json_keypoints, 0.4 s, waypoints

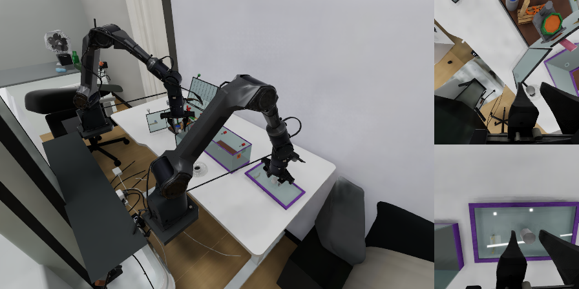R 418 -381 34, 23 6 -97, -8 -99 -8, 47. L 258 42 151, 2 1 -100, 79 -61 1, 38. Camera -149 -625 653, 55 57 -61, 72 -69 0
{"right": {"points": [390.3, -388.2, 150.5, 420.2, -347.3, 36.6, 414.8, -414.2, 31.1]}, "left": {"points": [255.3, 40.5, 271.1, 280.8, 23.8, 151.5, 234.9, 59.5, 150.8]}}

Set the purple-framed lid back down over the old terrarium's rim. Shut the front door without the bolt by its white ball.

{"right": {"points": [390.3, -388.2, 150.3, 420.2, -346.8, 36.5, 414.6, -414.7, 30.8]}, "left": {"points": [254.2, 37.8, 269.4, 279.1, 20.2, 149.6, 231.9, 56.0, 149.2]}}
